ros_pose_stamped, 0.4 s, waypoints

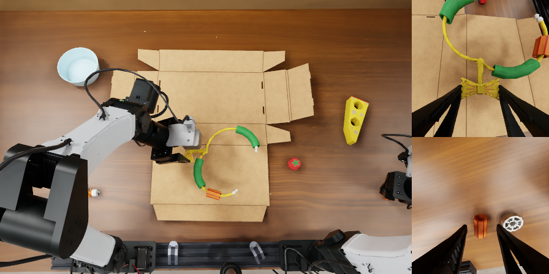R 149 -466 27, 2 -2 -100, -28 -96 2, 50. L 262 79 64, -10 -60 -79, -100 7 7, 61. Camera 65 30 788, 30 0 -95, -1 -100 0
right_pose: {position: {x: 0.1491, y: -0.4662, z: 0.0267}, orientation: {x: 0.990, y: -0.141, z: 0.010, w: 0.010}}
right_gripper: {position: 0.0502}
left_pose: {position: {x: 0.2622, y: 0.0791, z: 0.0639}, orientation: {x: 0.652, y: -0.686, z: 0.196, w: 0.257}}
left_gripper: {position: 0.0608}

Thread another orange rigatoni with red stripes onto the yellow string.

right_pose: {position: {x: 0.1496, y: -0.4644, z: 0.0139}, orientation: {x: 0.990, y: -0.141, z: 0.003, w: 0.001}}
right_gripper: {position: 0.0504}
left_pose: {position: {x: 0.2623, y: 0.0793, z: 0.0638}, orientation: {x: 0.652, y: -0.686, z: 0.195, w: 0.257}}
left_gripper: {position: 0.0501}
